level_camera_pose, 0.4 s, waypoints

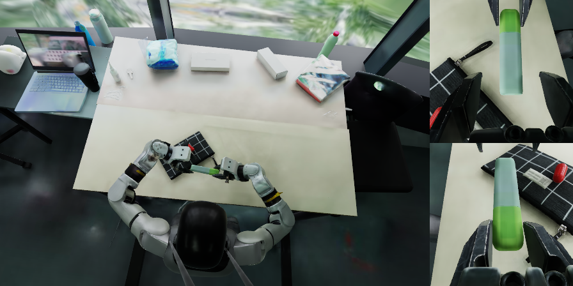R 23 980 281, -83 53 16, 19 1 98, 26. L -66 953 299, 74 66 -15, -19 -1 -98, 51. Camera 1065, 2 92 38, 100 -2 0
R506745320417553516519501598026 L483738325574566485481499402051

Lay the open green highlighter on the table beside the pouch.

R506745320417553516519501598000 L488745323574566485481499402051
